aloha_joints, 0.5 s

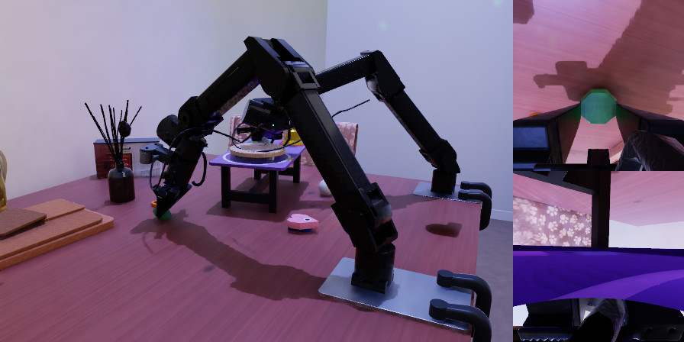R joints 39 132 112 -50 69 67, 481 -116 145, 69 -64 -34, 67 74 -2, 16. L joints -10 129 94 -34 -12 -29, 507 266 20, 40 16 -90, -38 93 0, 39. Camera -182 944 362, 52 -81 -25, -84 -54 0
[-0.170, 2.246, 1.643, -0.592, -0.208, -0.501, 0.45, 0.683, 2.309, 1.949, -0.865, 1.200, 1.177, 0.18]

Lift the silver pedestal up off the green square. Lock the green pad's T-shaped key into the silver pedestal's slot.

[-0.174, 2.197, 1.665, -0.672, -0.204, -0.507, 0.00, 0.707, 2.297, 2.037, -0.994, 1.187, 1.237, 0.00]
